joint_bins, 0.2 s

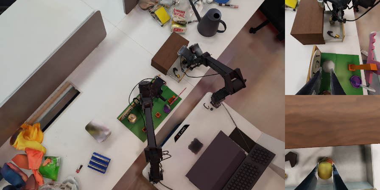R joints -17 85 49 -27 -9 -18, 325 -384 43, 42 1 -91, 2 -100 0, 25. L joints -42 113 102 -42 30 37, 325 -97 180, 3 -72 -70, -100 -4 0, 16. Camera 152 249 1498, 16 -18 -97, -76 -65 0

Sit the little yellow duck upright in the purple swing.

128 128 128 128 128 128 0 131 137 141 116 134 140 48
